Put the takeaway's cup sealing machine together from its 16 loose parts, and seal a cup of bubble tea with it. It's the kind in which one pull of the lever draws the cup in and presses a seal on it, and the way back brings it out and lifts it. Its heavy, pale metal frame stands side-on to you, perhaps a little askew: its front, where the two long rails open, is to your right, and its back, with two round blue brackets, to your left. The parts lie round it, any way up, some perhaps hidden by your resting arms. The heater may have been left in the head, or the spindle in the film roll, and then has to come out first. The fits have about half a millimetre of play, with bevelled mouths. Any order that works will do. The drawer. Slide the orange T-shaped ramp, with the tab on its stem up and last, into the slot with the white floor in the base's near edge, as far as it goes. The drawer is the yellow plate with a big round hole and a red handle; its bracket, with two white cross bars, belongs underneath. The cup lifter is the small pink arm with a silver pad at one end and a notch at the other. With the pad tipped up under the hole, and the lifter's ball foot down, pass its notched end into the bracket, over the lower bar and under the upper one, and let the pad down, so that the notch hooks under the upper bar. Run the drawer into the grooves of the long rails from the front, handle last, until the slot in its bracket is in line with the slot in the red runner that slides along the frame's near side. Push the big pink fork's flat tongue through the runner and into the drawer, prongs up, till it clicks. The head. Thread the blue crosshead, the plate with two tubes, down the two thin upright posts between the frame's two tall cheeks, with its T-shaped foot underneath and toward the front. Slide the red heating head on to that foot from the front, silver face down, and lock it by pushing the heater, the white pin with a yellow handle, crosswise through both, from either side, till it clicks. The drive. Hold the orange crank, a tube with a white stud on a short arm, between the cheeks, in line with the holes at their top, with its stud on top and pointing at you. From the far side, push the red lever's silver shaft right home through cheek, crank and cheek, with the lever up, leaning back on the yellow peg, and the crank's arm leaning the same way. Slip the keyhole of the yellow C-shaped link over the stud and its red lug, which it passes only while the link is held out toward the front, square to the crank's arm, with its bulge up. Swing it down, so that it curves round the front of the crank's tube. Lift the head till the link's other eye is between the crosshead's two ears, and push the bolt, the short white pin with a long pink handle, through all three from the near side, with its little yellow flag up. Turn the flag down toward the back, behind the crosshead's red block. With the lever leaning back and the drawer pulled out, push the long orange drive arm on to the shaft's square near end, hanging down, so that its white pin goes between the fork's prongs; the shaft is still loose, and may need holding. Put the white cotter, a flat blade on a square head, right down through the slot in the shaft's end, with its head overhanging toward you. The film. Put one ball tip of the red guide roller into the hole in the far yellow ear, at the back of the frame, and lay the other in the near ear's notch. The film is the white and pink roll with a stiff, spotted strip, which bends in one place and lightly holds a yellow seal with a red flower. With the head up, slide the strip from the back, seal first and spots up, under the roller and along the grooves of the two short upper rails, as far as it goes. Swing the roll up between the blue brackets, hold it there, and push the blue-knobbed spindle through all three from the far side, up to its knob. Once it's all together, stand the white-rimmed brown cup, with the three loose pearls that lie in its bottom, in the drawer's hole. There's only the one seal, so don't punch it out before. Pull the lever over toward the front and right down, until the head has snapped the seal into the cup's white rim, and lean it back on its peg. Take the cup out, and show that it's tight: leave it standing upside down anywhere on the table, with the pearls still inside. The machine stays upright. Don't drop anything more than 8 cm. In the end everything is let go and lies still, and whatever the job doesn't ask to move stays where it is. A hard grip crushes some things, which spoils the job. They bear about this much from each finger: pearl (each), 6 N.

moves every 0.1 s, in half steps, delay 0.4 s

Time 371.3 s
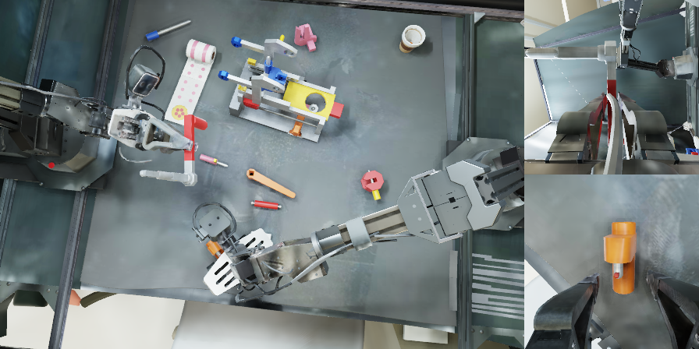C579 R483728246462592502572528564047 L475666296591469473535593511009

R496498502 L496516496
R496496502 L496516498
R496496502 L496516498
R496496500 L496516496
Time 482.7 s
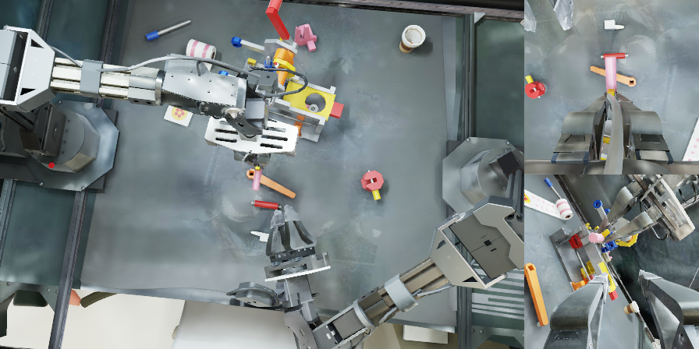C579 R513681271475505597546413516030 L504686292518597483402520510003

R503474510499502508500 L517480488500492498498
R503474510501502506500 L515488490500492500499
R503474508501502506500 L515486490500492500498
R503474510499502508500 L515488490500494500498
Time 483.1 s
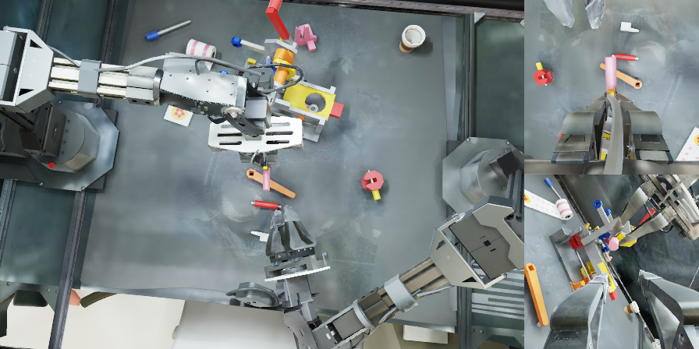C579 R512681271475505597546413516030 L506683291521596484402522500003

R501474510499502508500 L513486491500494498498
R503474510499502508500 L509492493
R503474508499502508500 L508494495
R503474510499502508500 L505496493
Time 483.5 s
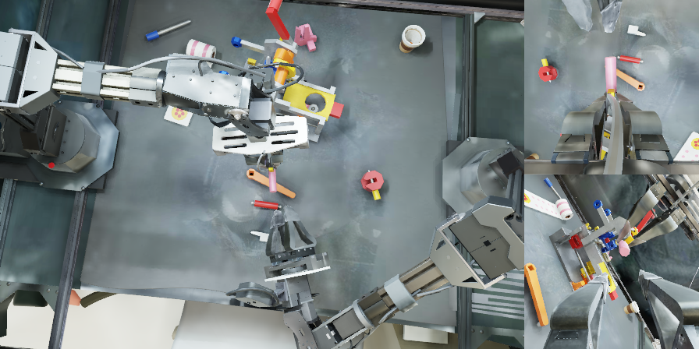C579 R512681271476505597546413516030 L508681290522596484402521494003

R503474510499502508500 L503496494
R503474510499502508500 L504496496
R501474510499502508500 L506496495
R501474508499502508500 L503496494
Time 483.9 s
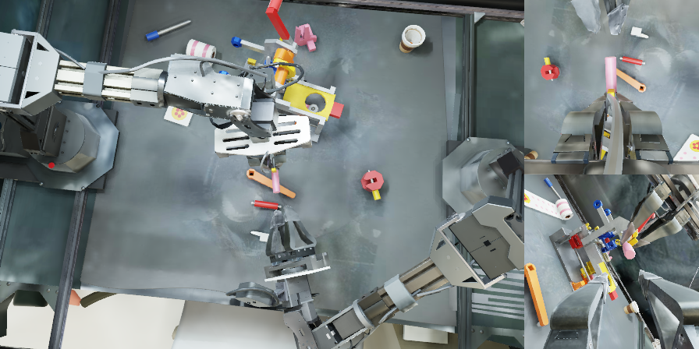C579 R513681271476505597547413516030 L509680290523596484403522493003

R501476508499502506500 L504496496
R503476508501502506500 L504498498
R503476506499502506500 L504498498
R503476506499502506500 L504496498
R501478506499500506500 L504496496
R501478508499502506500 L504496496
R503478508499502506500 L502498498
R501476506499502506500
R503478506499502506500
R503478506
R503478506
R501478506501500506500
R503478506
R503478506 L502496498
R503478508
R503478506
R503478506
R503480506
R503482506
R503480514499502506500
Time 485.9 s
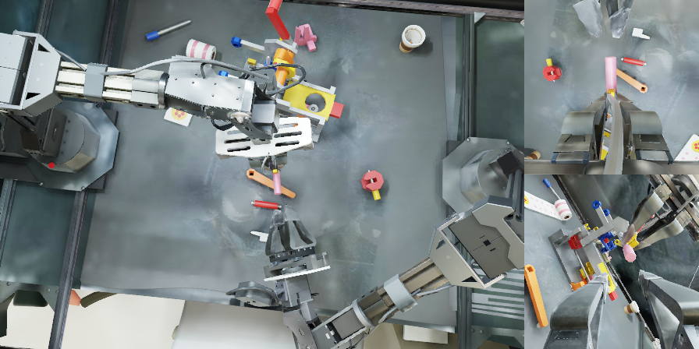C579 R512681271476504597547413516030 L510680289523596485403522493003

R502482516
R502482516498500504500
R501484514499498506500
R502484516499498506500
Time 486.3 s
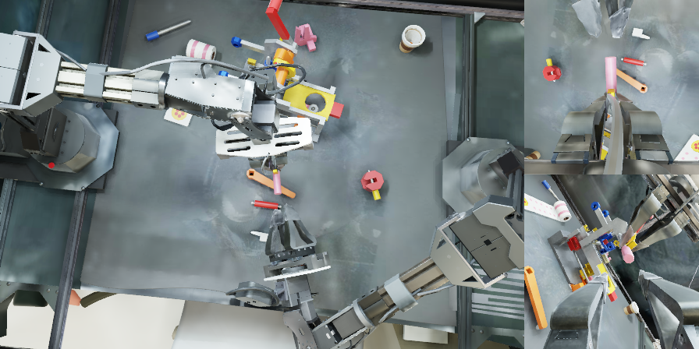C579 R512680271476504597548414516030 L510680289523596485403522493003

R501484514
R501486512
R501488506
R500490504
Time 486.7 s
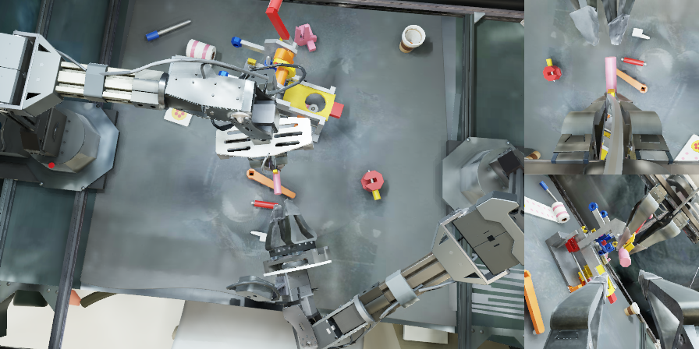C579 R513679274475504597549414516030 L510680289523596485403522493003

R502488502
R502490502
R502488502
R502492504
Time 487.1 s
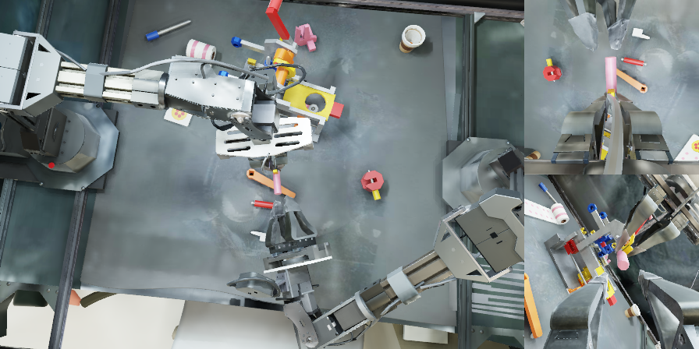C579 R512678275475504597550415516030 L510680289523596485403522493003

R500496502
R500496502
R500496502
R500500504
R501498506
R499498506
R500498504
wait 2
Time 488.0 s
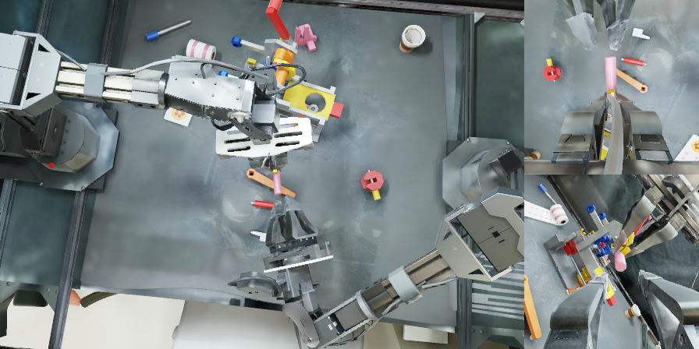C579 R513678275475504597550415516030 L510680289523596485403522493003

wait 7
R499500506
R497500510500498500500
R497500510
R497502512
R497502512
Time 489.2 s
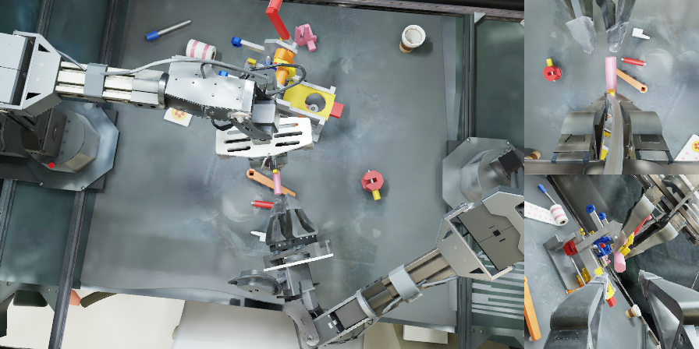C579 R513678276475504597550415516030 L510680289523596485403522493003

R497502510
R495502511
R495500513
R497500510
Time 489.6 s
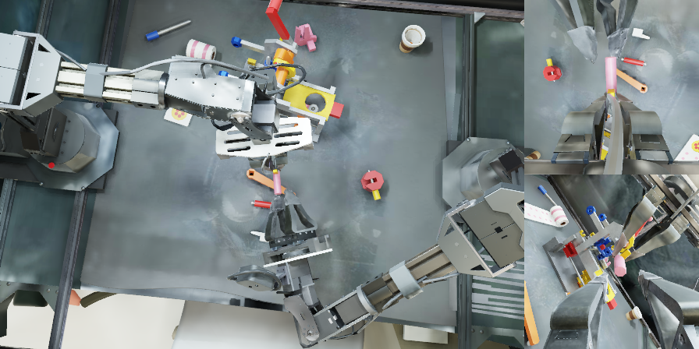C579 R512678278474504597550415517030 L510680289523596485403522493003

R497502512
R497502512
R497502508
R499502506
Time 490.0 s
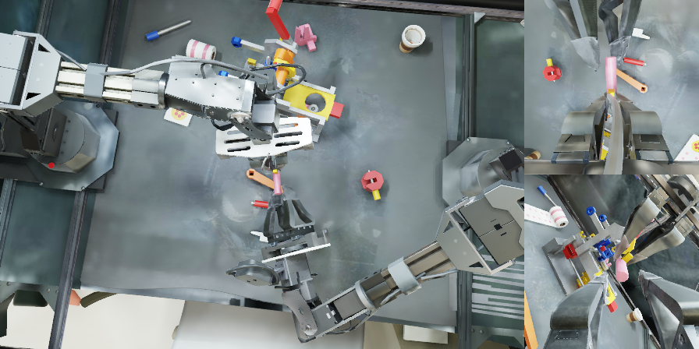C579 R511678280474504597550415517030 L510680289523596485403522493003

hold
hold
hold
hold
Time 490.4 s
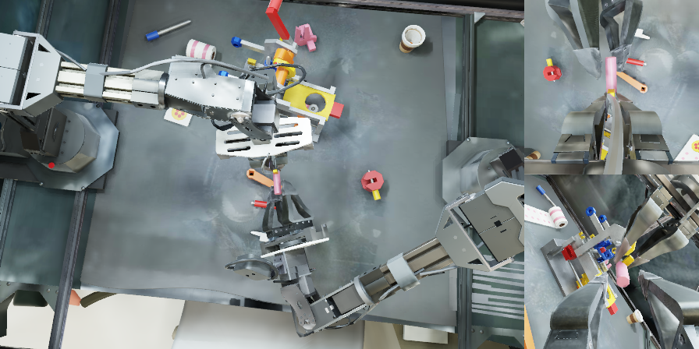C579 R511678282475504597550415517030 L510680289523596485403522493003

hold
R498500500502500498470
R498500498502500498470
R500500500500500498484
R500502500500500498489
R500502500500500498489
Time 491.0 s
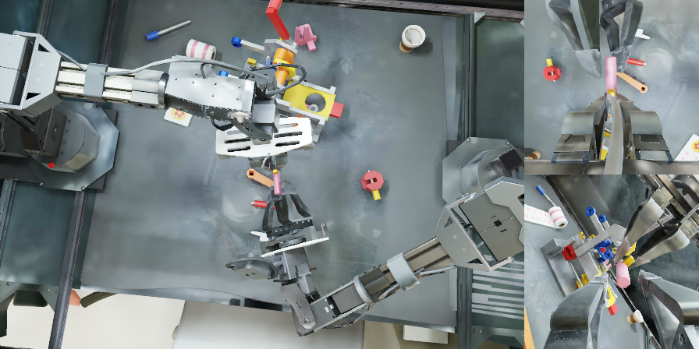C579 R511678282474504597550415517016 L510680289523596485403522493003

R500502500500500498489
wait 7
L500500500500502500521
L500500500500500500521
L500500500500500500514
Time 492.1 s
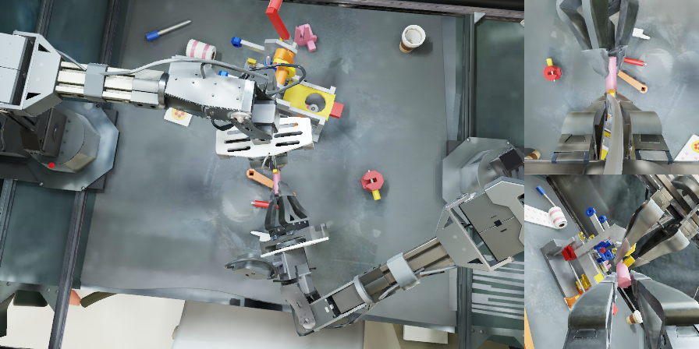C579 R511678282474504597550415517011 L510680289523596485403522493003

hold
hold
hold
hold
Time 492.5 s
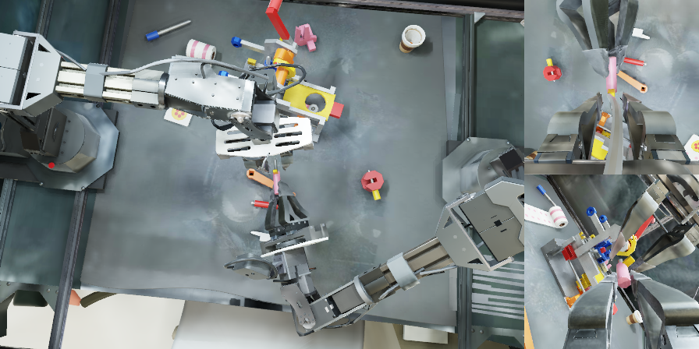C579 R511678282474504597550415517011 L510680289523596485403522493022

L498488502
L494478503
L495468507
L495462507
L493456507
L493454507
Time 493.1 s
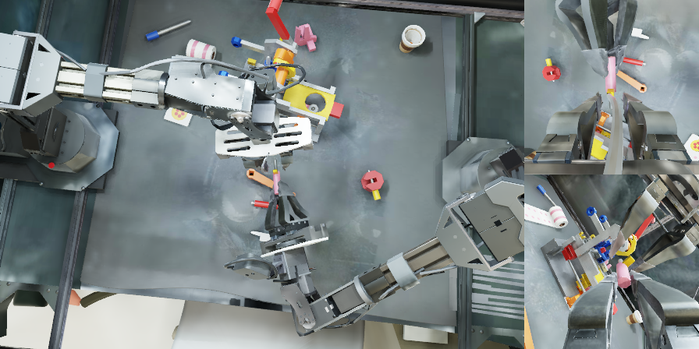C579 R511678282474504597550415517011 L509679290522596485402521493022

L495464509
L497474508
L501482508
L501484506
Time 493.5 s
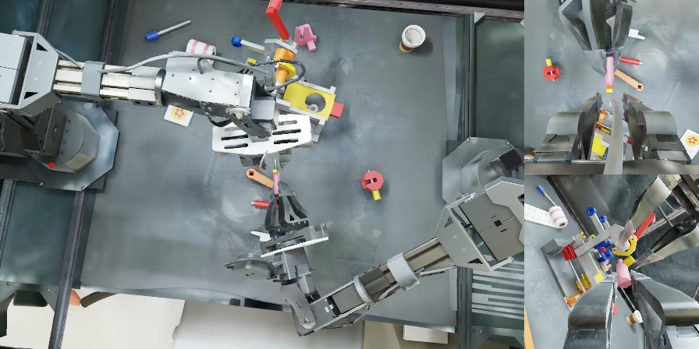C579 R511678282474504597550415517011 L508675290521597485402520494022

L501484506
L501484506
L501484506
L501484506
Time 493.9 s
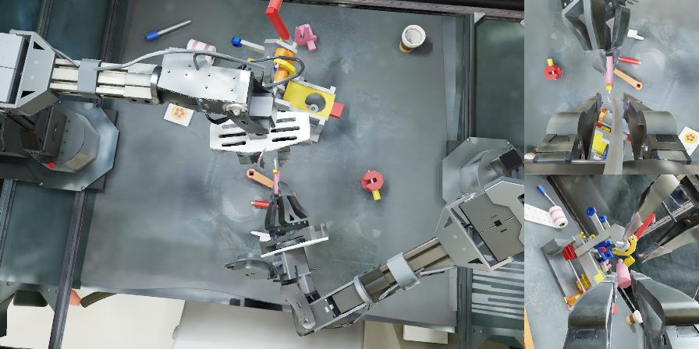C579 R511678282474504597550415517011 L508674290521597485402520494022

L501484506
L501488506
L500490504
L500488504
L500490502
L500490502
L500490504
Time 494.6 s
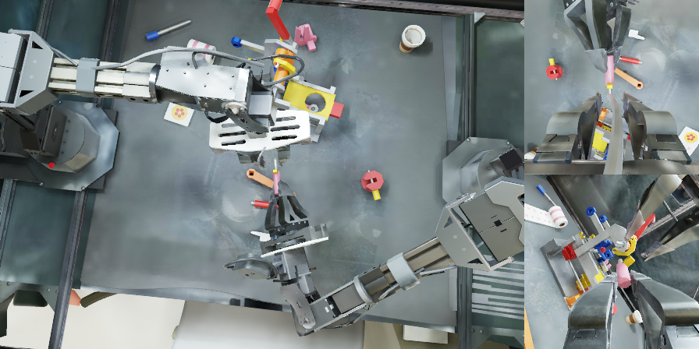C579 R511678282474504597550415517011 L508673290522596485402521494022

L500490504
L500490504
L500492502
L500494502
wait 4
R528494503506492497490 L499496508497506488500
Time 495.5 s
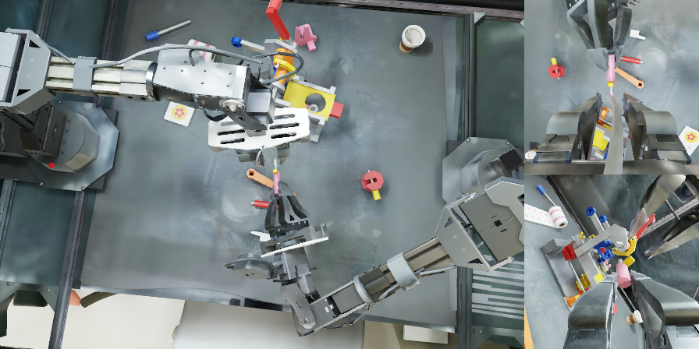C579 R511678282474504597550415517011 L508672291523596485403522493022

R557490506509484493490 L498492518496510478500
R567484505509480491490 L494496525494510477500
R572482499509474491490 L492498539494510477520
R576486498509474489490 L487496550493510475520
R570488501509476491490 L487496552494510477511
R568490501509478491490 L488492560494510477500
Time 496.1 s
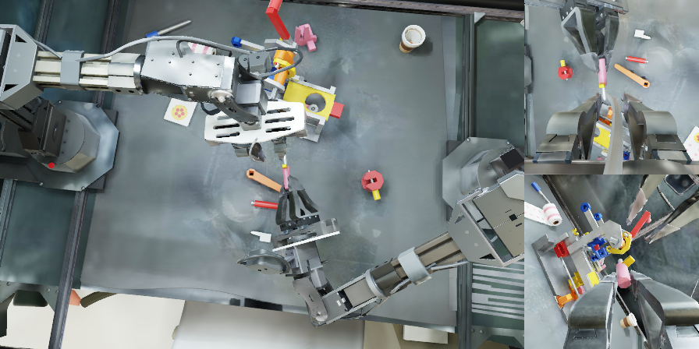C579 R518678285469501595546412515011 L508669293532593481405533497022

R571492503509476489490 L485492566494510479500
R573494503511476489490 L485492572494508479500
R570494501511476489490 L485492572492508479500
R568496501511478489490 L487494574492510479500
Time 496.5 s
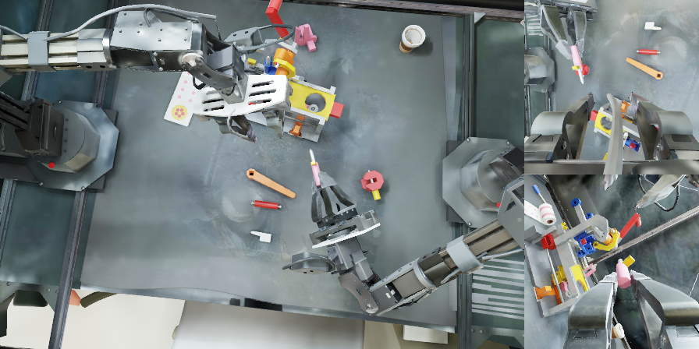C579 R531675286456497590539409516011 L506665302546585475412548503041

R569496503511478489490 L488494576492510479500
R546500499507484491490 L491498551493504487500
R548500499509484491490 L493502549491504489500
R557502502511482489490 L493500553493510487500
